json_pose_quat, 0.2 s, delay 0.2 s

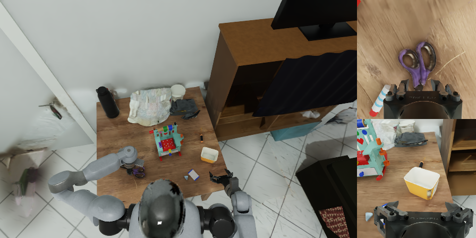R 320 -294 125, 73 24 -63, 24 -97 -9, 102. L 331 262 15, 1 7 -100, -97 24 1, 51. Camera -81 -37 1403, 52 0 -86, 3 -100 2
{"right": {"position": [0.320, -0.294, 0.125], "rotation": [0.092, -0.899, -0.092, -0.418], "gripper": 0.102}, "left": {"position": [0.331, 0.262, 0.015], "rotation": [0.026, -0.617, 0.786, 0.025], "gripper": 0.051}}

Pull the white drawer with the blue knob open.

{"right": {"position": [0.338, -0.232, 0.113], "rotation": [0.126, -0.910, -0.098, -0.383], "gripper": 0.062}, "left": {"position": [0.331, 0.261, 0.027], "rotation": [0.026, -0.617, 0.786, 0.027], "gripper": 0.052}}
